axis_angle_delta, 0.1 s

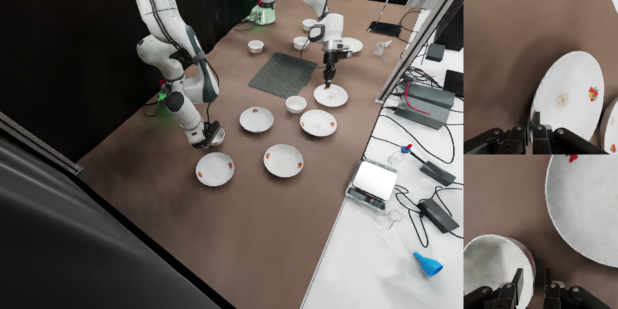R 361 -731 50, 0 26 -97, 1 -97 -26, 28. L 706 -39 31, 31 -53 -79, 41 -67 62, 7. Camera 850 -1139 860, -36 42 -83, 83 55 -8

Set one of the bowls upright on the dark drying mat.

right position: -0.1 -0.1 0.1; rotation: -0.56 0.83 0.05 0.5; gripper: 0.0
left position: -0.6 0.1 3.6; rotation: 0.56 0.29 -0.77 0.5; gripper: 0.0
